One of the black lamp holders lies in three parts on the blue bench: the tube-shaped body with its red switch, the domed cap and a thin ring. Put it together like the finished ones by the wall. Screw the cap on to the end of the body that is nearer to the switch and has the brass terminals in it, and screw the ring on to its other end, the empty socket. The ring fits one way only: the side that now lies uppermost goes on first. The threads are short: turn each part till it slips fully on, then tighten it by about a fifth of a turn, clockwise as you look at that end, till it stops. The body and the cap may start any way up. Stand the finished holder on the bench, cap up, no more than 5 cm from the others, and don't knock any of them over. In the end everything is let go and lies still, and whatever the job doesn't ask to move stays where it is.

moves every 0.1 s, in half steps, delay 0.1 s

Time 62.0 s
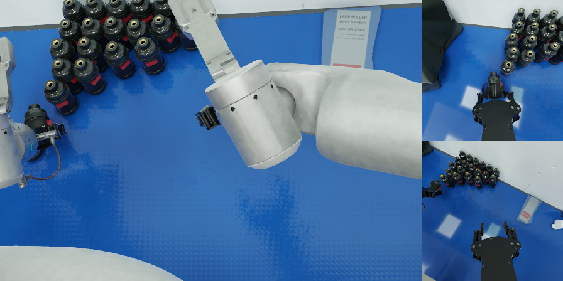C561 R469677356477581553589496545057e559612295 L387705364479582554597511522035e337627290

R502498502496494502500 L522472478512520495490
R502498500494492502500 L539470481515528493490
R502496502494490502500 L542474477516532495490
R502496502494490504500 L547478480518532495490
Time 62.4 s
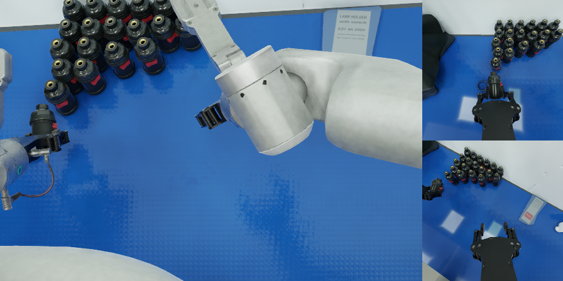C561 R469677356472583549586499550057e560610294 L394699360493577564600506505035e332622284

R502494502496490504500 L547484482520530494490
R504496500496490502500 L549484486520530496490
R502496500494490502500 L549488488520528496490
R502496502494492502500 L550488492522528496490
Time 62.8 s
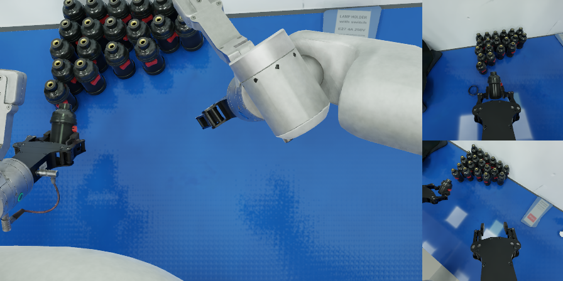C561 R468677355467584543582504557057e561609292 L404695357510567574598504483035e330620281

R502496502494492502500 L550492492522528496490
R502496500494490504500 L548494494522528498490
R502496502496490504500 L552496496524526498490
R504498502496490504500 L554496498524526496490
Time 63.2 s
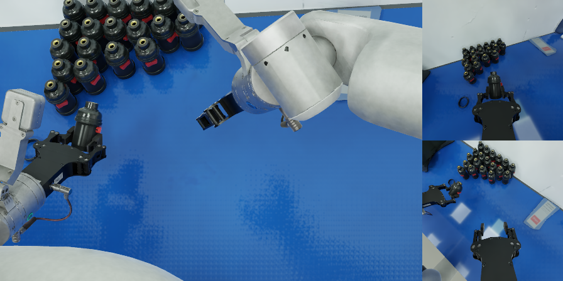C561 R468676355461585536578509562057e562607292 L414693356527553580593507464035e330621280

R502498500494490504500 L556498497524526498490
R504498500494492502500 L552496500526524498490e514532495
R502498500494490502500 L556496497526524496490e518536495
R500498500494490504500 L552494504528522498490
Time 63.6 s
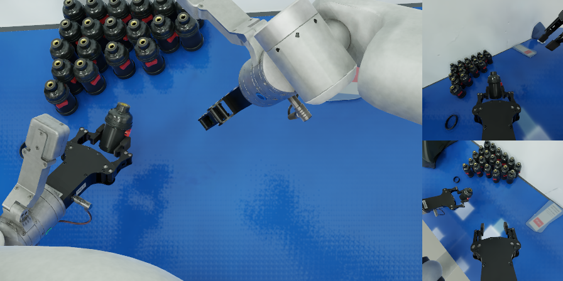C561 R468676354457585531573513567057e563606292 L424693355542540581585513450035e332626280

R500500500496490504500 L555490508530522498490
R500502498494490504500 L554494504530522496490
R502502496494490502500 L554496502530520498490
R500502498494490502500 L554496502530520498490
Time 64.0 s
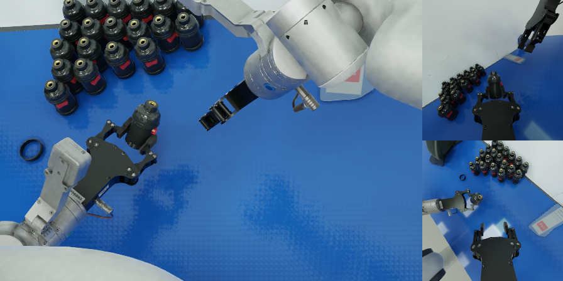C561 R467676354452584523567518572057e563605292 L437692355557520580576525440035e338633282

R496502496494490504500 L556494501530518496490
R498502498494490504500e497484508 L556494503532518497490
R498504498494490504500e497484510 L552490504530516496490
R498502504498492502500 L543490505526512496490e536532503
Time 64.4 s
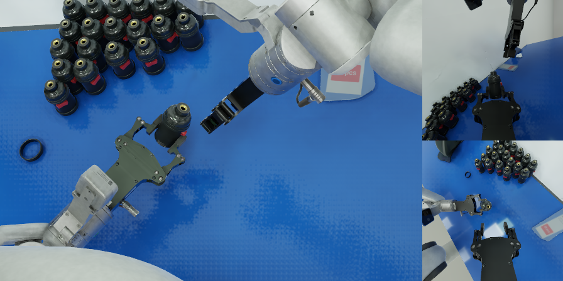C561 R467677353448584516561524576057e562604293 L448691355568502574568537437035e345640285

R496502500498494502500 L534492503522510496490e532528499
L517492507512504497490
R498502500498498502500 L513488507510502497490
R498502500498496502500 L516484505512504497490
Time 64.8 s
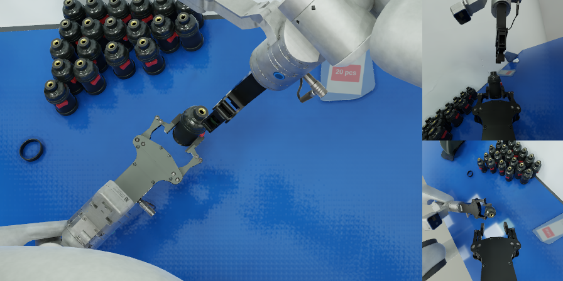C561 R466677353446583513558525578057e561603294 L454691354572493569564544437035e351645286

R498504498 L518484505512504497490
R496502498498496502500 L513484507510502497490
R496502498 L513484507510502497490
R498504500 L513486507510504497490
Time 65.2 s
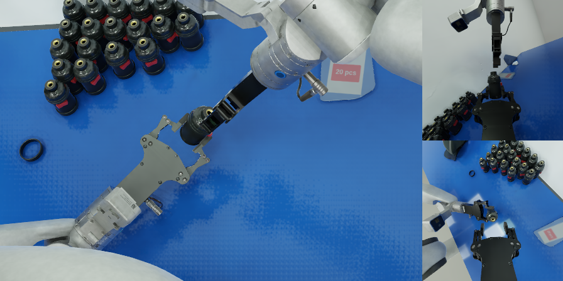C561 R466677353445583511556527579057e561603295 L456691354574488567563547438035e353647287

R498504498498498500500 L513486507510504497490
Re498490506 L509486507508502497490
L504488506
L500490506
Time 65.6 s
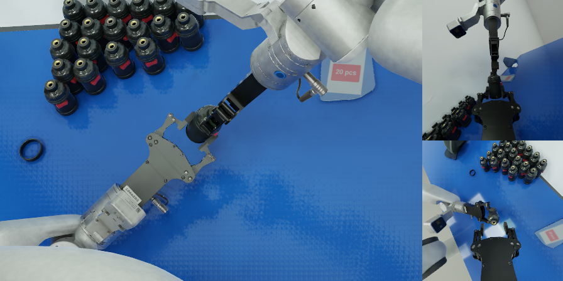C561 R465678353444582510555528579057e560603296 L459690354575484564562549439035e356648288

L500490506
L500490506
L500492504
L500494502
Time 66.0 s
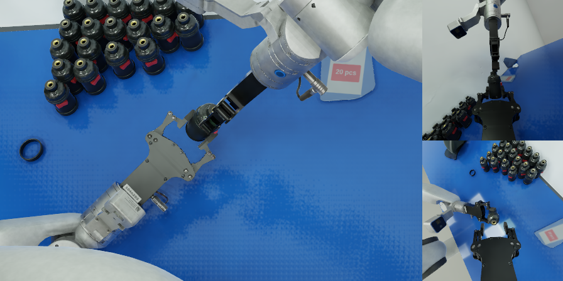C561 R465678353444582510555528579057e560602296 L459689354575484564562550439035e356648288

hold
hold
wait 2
R491504507
R483510511
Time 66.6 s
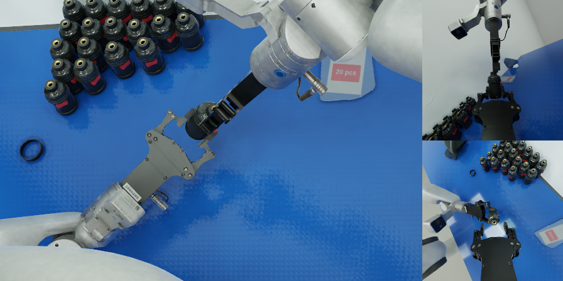C561 R465678353444582510555528579057e560602296 L459688355575483564562550440035e356648288

R487508507
R490510503
R492512503
R490514501
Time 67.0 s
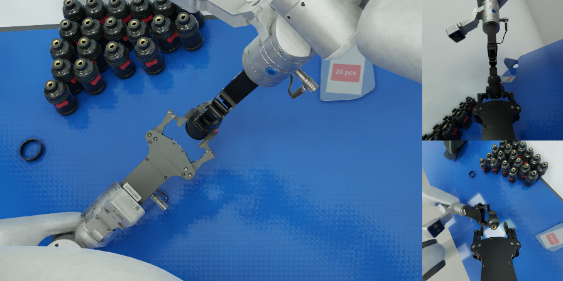C561 R463680355444582510554528579057e558603298 L459688355575483564562550440035e356648288

R492514501
R492514501
R492516501
R494512498
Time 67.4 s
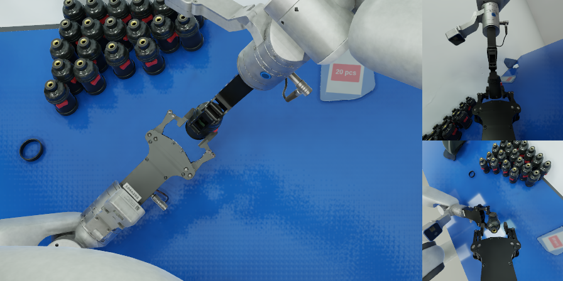C561 R461682355444582510554528579057e557604300 L459688355575483564562550440035e356648288

R498506498500498500460
R500502500500500500460
R500502500500500500460
R500500500500500500461
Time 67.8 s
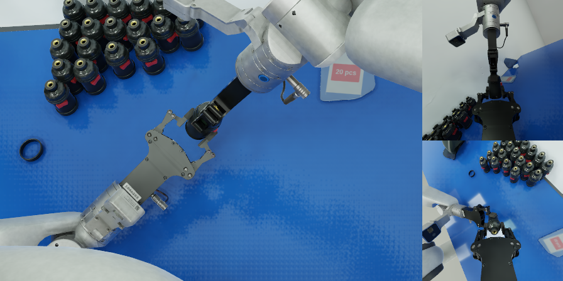C561 R460683355444582509554528579040e556605300 L459688355575483564562550440035e356648288

R500500500500500500461
R500500500500500500461
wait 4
L500500500500500500524
L500500500500500500524
L500500500500500500521
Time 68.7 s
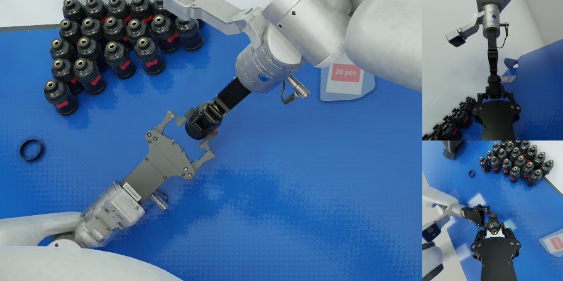C561 R460683355444582509554528579040e556605300 L459688355575483564562550440044e356648288

L500500500500500500506
hold
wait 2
L481508486
L462514471
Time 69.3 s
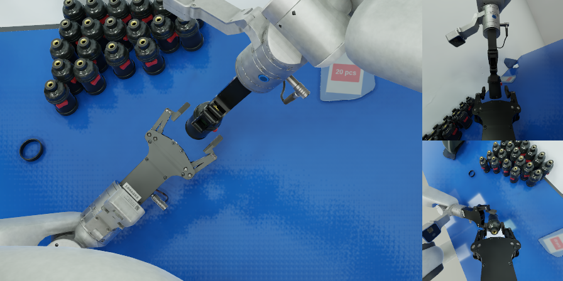C561 R460683355444582509554528579040e556605300 L458688354575483564563550440058e355647287

L441516469492496501500
L433510471486494501500
L432508473484494501500
R490490501504496500490 L430510482482492499500
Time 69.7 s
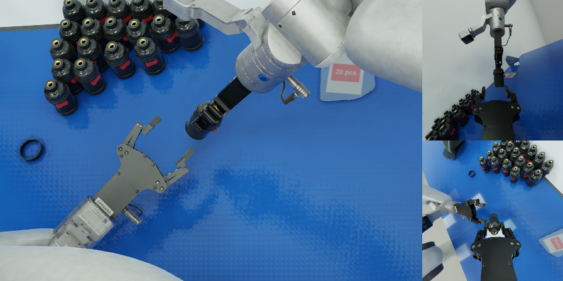C561 R460683355444582509554528579040e556605300 L447689350573485567565547440058e348644283

R480478502506492500490 L429510488478490500500
R474470502508488499490 L427512492476490500500e457464465
R482478503506492500490 L455510492486494499500e474480474
R474470502508490499490 L452506498488490499500
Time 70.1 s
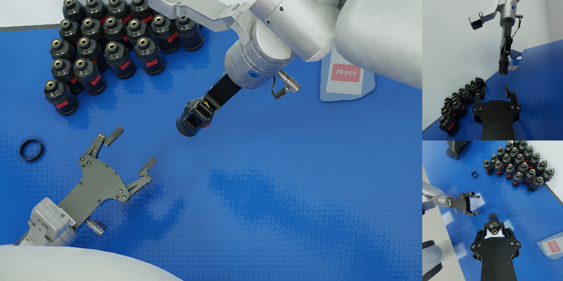C561 R457680355444582509550525583040e555603302 L433691349568495573569537438058e339637278

R462458501512482499490 L440508501482488497500
R450444504516478499490 L426514500478488498500
R468462505510486499490 L456510498486492499500
R486484501518474497490 L455514496486492499500
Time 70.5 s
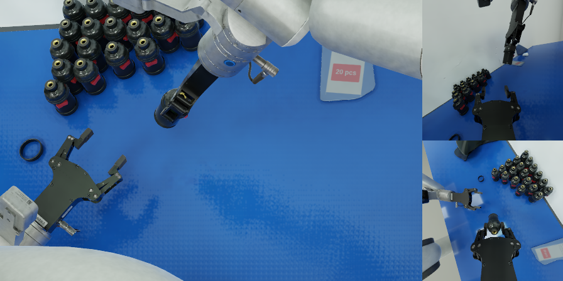C561 R451673356444582509541518589040e552600305 L421691350562502579575529441058e334631275

R498498500532456495490 L442518497482488497500
R500496500536448495490 L425522496480486500500
R502496498522468496490 L455514494486492499500
R500496500522470494490 L455516496486492499500
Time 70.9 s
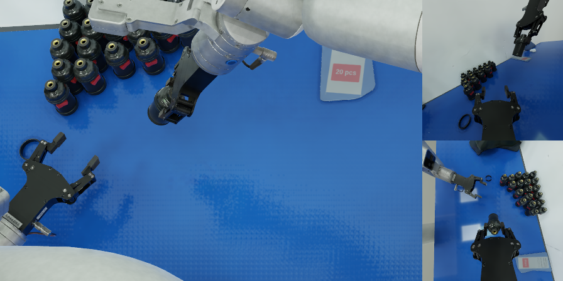C561 R450672356443582510514498599040e551596306 L409694351555510583580522445058e331626273

R500498500532456493490 L444520497482488495500e486478481
R500498500534448493490 L428524498480486498500e484474479
R500498500520468496490 L454512500488490499500
R500498502506492500490 L454514504490490497500
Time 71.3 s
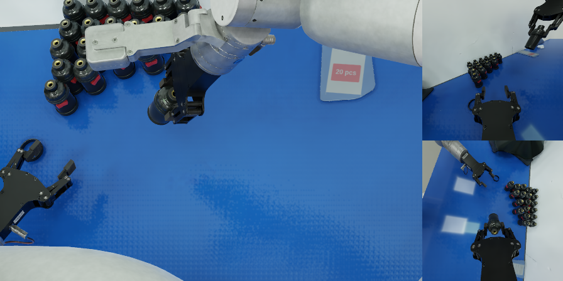C561 R449671356444582509484478596040e551592307 L398697351548519586585514449058e328621271

L444520507486486495500
L434524505484484499500
L456516502488490499500
L466516503490492499500
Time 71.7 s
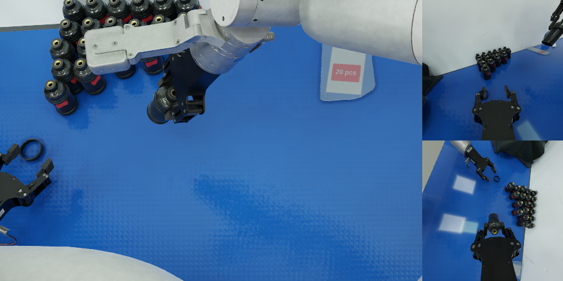C561 R449671356444582509483477596040e550592307 L388700352540526588590507457058e326618270

L468518505492492499500
L470518504492492499500
L476516502494492498500
L480512502494494500500
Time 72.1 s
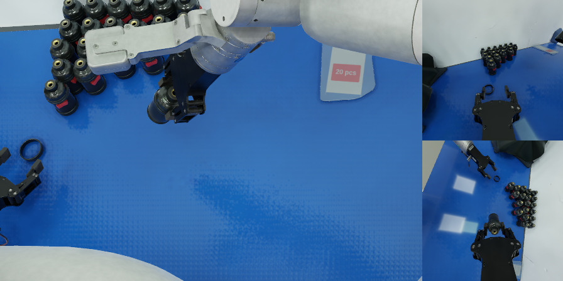C561 R449671356444582509483477596040e551592307 L382703353536530588592503462058e326617270

L482512501494496500500
L486510501496496500500
L486508503496496500500
L484510503
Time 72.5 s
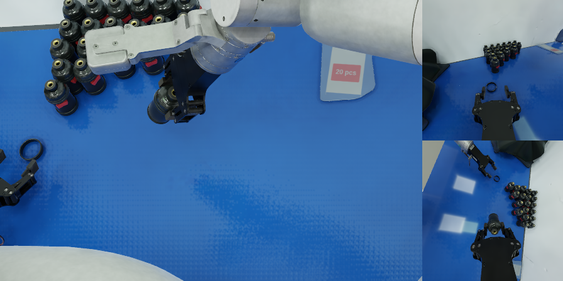C561 R450671356444582509483477596040e551592307 L379705354533533589594501465058e326617270

L486508503498496498500
L488506503
L496504500
hold
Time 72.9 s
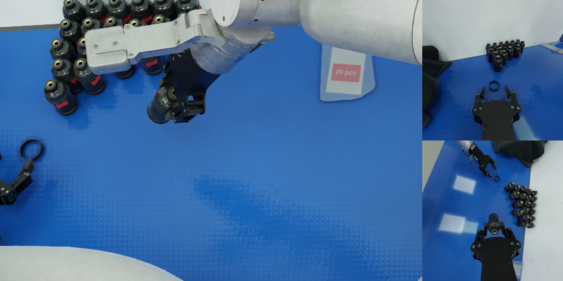C561 R450671356444582509483477596040e551592307 L377706354531534589594500467058e326617270

hold
hold
L500504502
L502504506
L503504510
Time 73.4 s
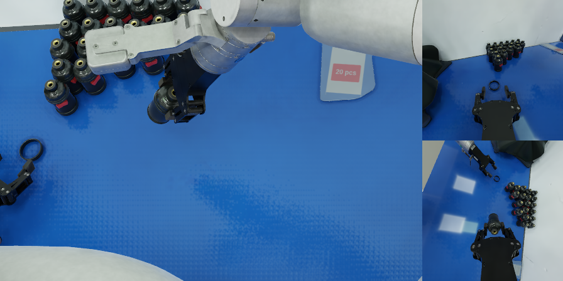C561 R450671356444582509483477596040e551592307 L377706355531534589594500467058e326617270

L503504514
L503504512
L503504512
L503506512
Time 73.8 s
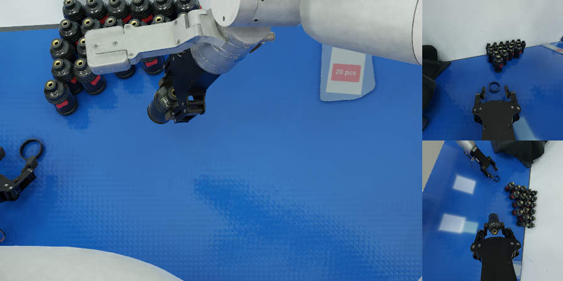C561 R450671356444582509483477596040e551592307 L378707357531534589594500467058e327618270

L503504512
L505504512
L503504514
L503504512
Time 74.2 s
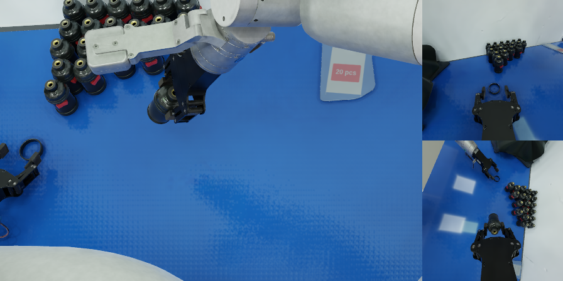C561 R450671356444582509483477596040e551592307 L379708359531534589594500467058e327620271

L503506512
L505508512
L503506512
L503506510
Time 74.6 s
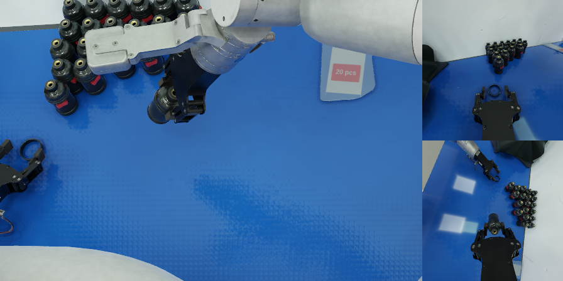C561 R450671356444582509483477596040e551592307 L379709361531534589594500467058e328621272

L503506512
L503506510
L501506510
L503508510
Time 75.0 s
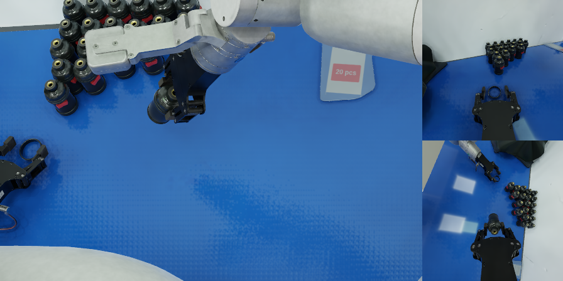C561 R450671356444582509483477596040e551592307 L380710363531534589594500467058e329623273

L503508512
L503510508
L500512502
L500512500
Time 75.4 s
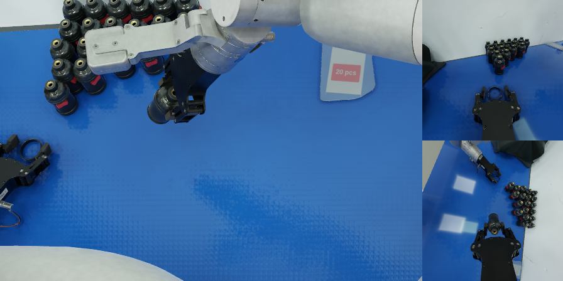C561 R450671356444582509483477596040e551592307 L380712364531534589594500467058e330625274

L500514500
L500514498
L500516498
L500500500500500500500
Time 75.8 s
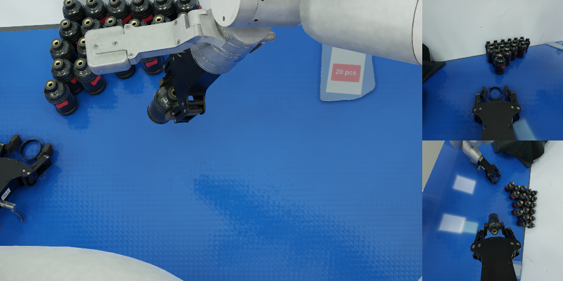C561 R450671356444582509483477596040e551592307 L380713365531532589594500467058e331626274

L500500500
hold
hold
hold
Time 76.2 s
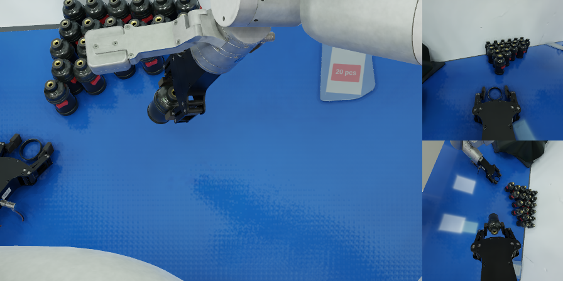C561 R450671356444582509483477596040e551592307 L381713365531532589594500467058e331627274

L500500498
L500500498500500500460
L500500500500500500460
L500500500500500500460
L500500500500500500462
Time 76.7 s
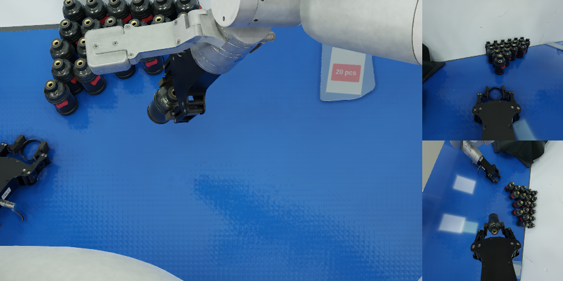C561 R450671356444582509483477596040e551592307 L381713365531532589594500467039e331626274

L500500500500500500462
L500500500500500500462
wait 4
R500500500504502500490 L504478500502500502490
R500502500508504499490 L510456501504502502490
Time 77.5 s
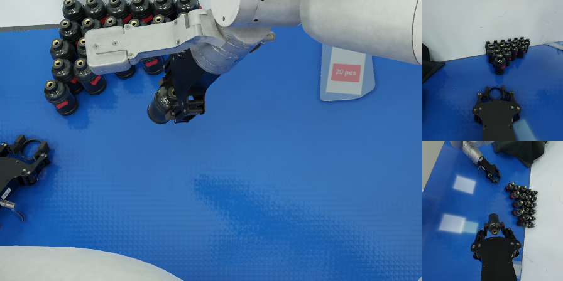C561 R449671356444582510483476596040e551592307 L381712365531532589594500467039e331626274

R500504496510506497490 L535450505511504507490
R500504496512508497490 L553456510517506515490
R500504496510508499490 L563462507517506513490
R500504496510508499490 L565470507517506511490
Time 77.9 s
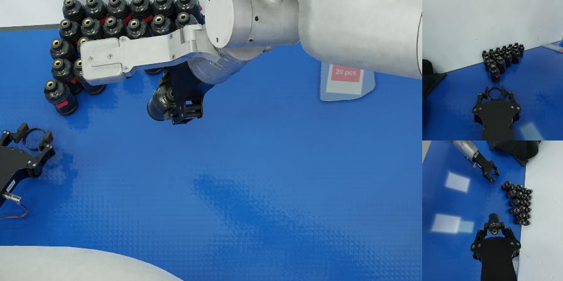C561 R449671356445582519487469594040e552592306 L387704366531527591593510465039e330625274

R500504496512508499490 L571474508519506513490
R500504494512506499490 L567478509517506513490
R500504496510506499490 L569482506515504513490
R500504496510508497490 L571484506517504515490e528542502
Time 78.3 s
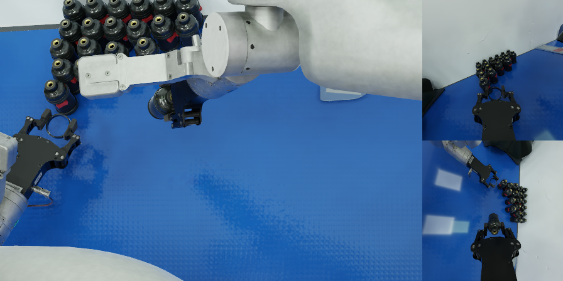C561 R449672356447580528492462592040e553593305 L400699368532519593590525464039e334630276

R500504496510508497490 L575486504517506511490e530544500
R498504496512506499490 L565486509517502513490
R498504498512508499490 L567484511517500515490
R498506496510508499490 L567484509517502513490
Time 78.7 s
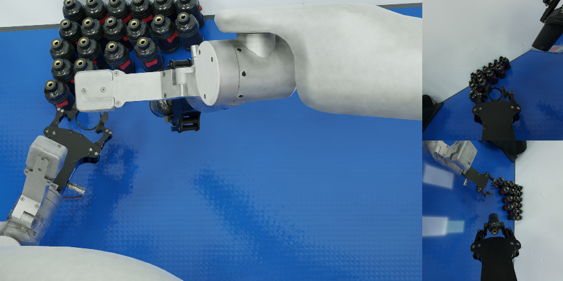C561 R449673356450578538496454589040e554595304 L414696369533511594586539466039e340638277

R494506496510506499490 L569486504517502513490
R494508498510506499490 L568488502517502515490
R492506497510506499490 L566488501515502513490
R494504496506504500490 L540492501509502507490e526524498
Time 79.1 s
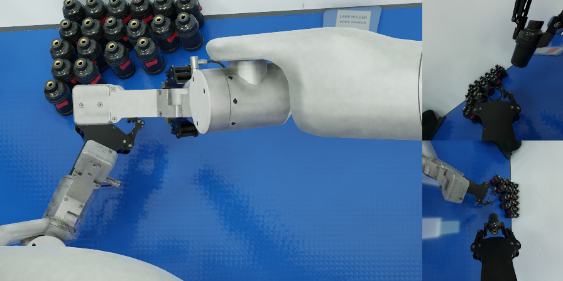C561 R449674356453575546501448585040e553598304 L427693370533502594581552471039e348645280

R494504496504502500490 L534492497506502505490e522518494
R494504502506502500490 L528490500509498507490
R492506501506502500490 L532486499508498505490
R494506500506502500490 L524490498506500505490
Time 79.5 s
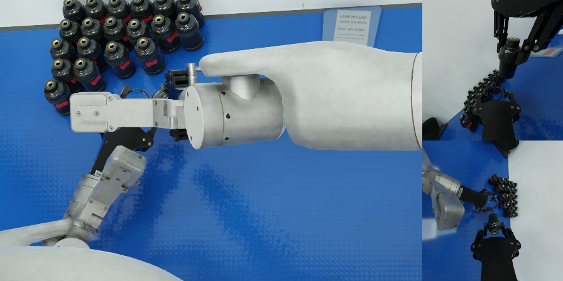C561 R449675357455574550503445583040e552600305 L434691370533498594578557474039e352648280

R496504500 L520492498506502505490
R496504498502502500490 L518496499504500504490
R496502500 L518496497504500502490
R496502500502502500490 L518496497504502502490
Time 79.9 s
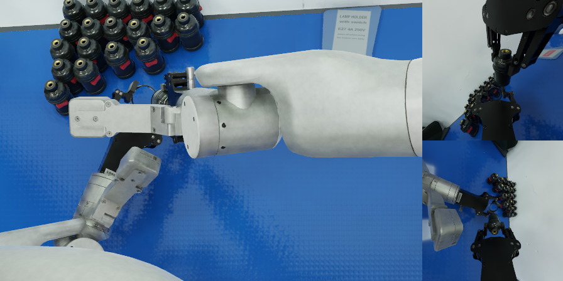C561 R448676357456573552504443582040e552602305 L438689370533496594576561476039e355650281

R496500502 L514496497502502504490
R496502500504502500490 L514496497502500504490
L514496497
L510498497
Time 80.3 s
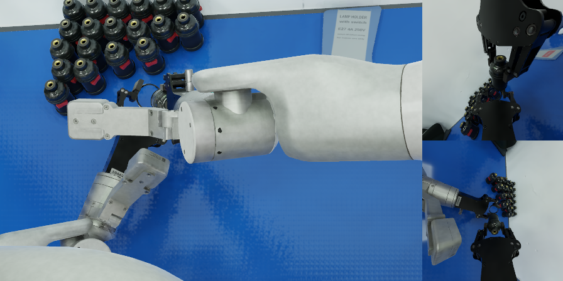C561 R448676357457572554505442581040e551603306 L440689370533495594575562478039e356651282

L504500498
hold
hold
hold
hold
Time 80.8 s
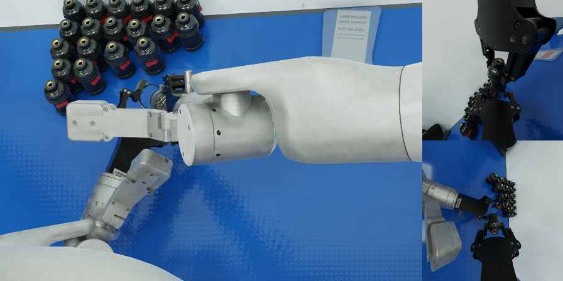C561 R448676357457572554505441581040e551604306 L441689370533495594575563477039e356651282

hold
R496502504
R491504509
R491506509
R493508509
R493508509
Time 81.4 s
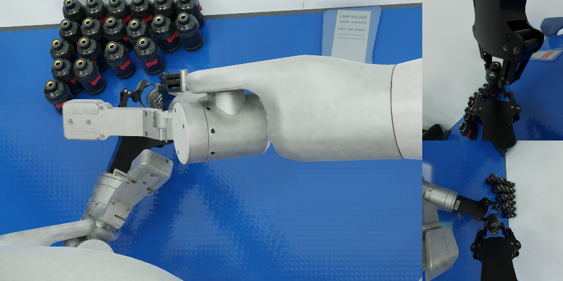C561 R446677358457572555504441581040e549604307 L441689370533495594575563477039e356651282

R495508508
R495508506
R495510508
R495510506
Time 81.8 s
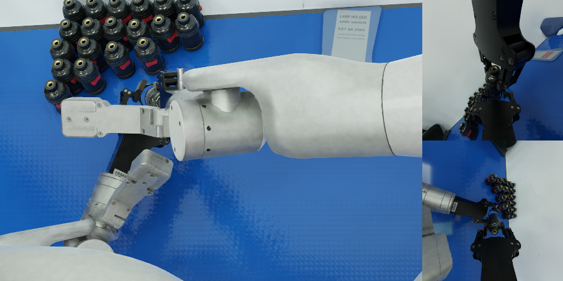C561 R445678360457572555505441581040e548605308 L441689370533495594575563477039e356651282

R495512506
R495512508
R496512506
R496512506
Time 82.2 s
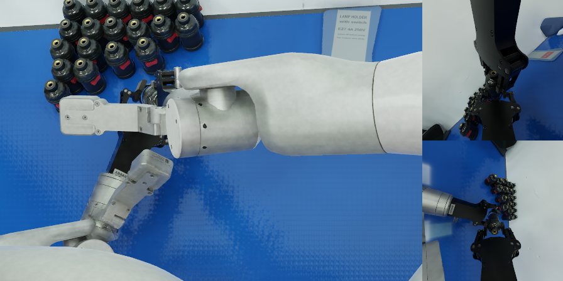C561 R443680361456571555505441581040e546606309 L441689370533495594575563477039e356651282

R496514506
R496512506
R496512506
R497512508
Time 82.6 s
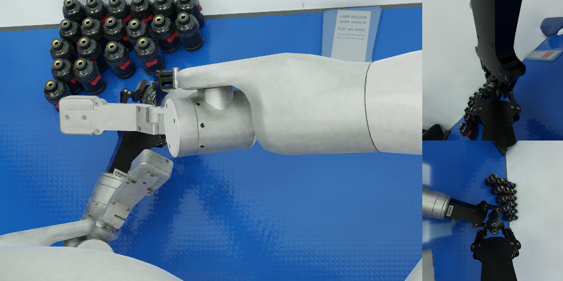C561 R442682362456571555505441581040e545607310 L441689370533495594575563477039e356651282

R496510506
R497512508
R497512508
R499512508
